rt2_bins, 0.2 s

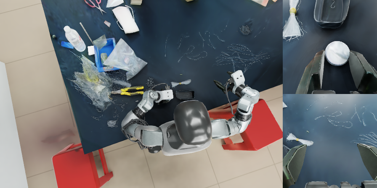R 243 -268 176, 72 35 -60, 41 -91 -4, 82. L 192 -5 13, -4 -71 -71, -100 4 1, 35. Camera 63 186 1041, 16 -3 -99, -12 -99 1

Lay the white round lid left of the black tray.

0 128 128 128 128 128 128 0 129 129 141 129 128 126 104
